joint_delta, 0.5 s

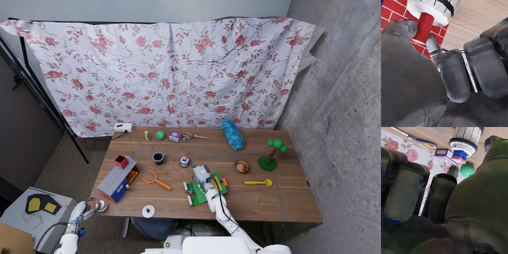R joints -58 -17 -37 -108 -80 -16 9, 548 42 109, 50 22 -84, -86 7 -50, 47, tips -62 -140 231, -59 -196 231, -26 -142 131, -7 -150 124, 12 -154 121. L joints 104 51 -26 -70 -10 -38 3, 351 603 93, 51 -49 -70, 70 72 1, 14, tips -50 153 224, -51 176 225, -20 146 129, -1 149 124, 18 153 119. Camera -65 66 1251, 66 -1 -75, 0 -100 0

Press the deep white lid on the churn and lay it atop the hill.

R500500500500500500500502t500500500i500500500m500500500r500500500 L560486475410513539530486
